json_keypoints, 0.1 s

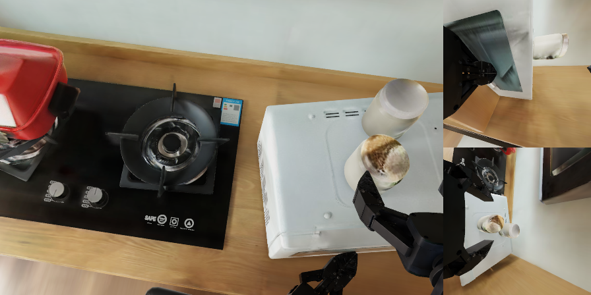R 371 -221 385, 79 14 -60, 16 -99 -1, 103. L 283 -250 105, 82 -56 -16, -56 -83 0, 0. Camera 158 -10 890, 36 8 -93, 23 -97 0
{"right": {"points": [276.2, -237.2, 456.9, 361.1, -160.2, 385.8, 381.3, -281.5, 384.9]}, "left": {"points": [185.2, -183.3, 124.3, 277.4, -258.2, 104.8, 288.7, -241.6, 104.8]}}

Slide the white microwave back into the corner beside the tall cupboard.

{"left": {"points": [194.1, -182.9, 127.4, 287.4, -256.8, 109.6, 298.5, -240.1, 109.6]}}
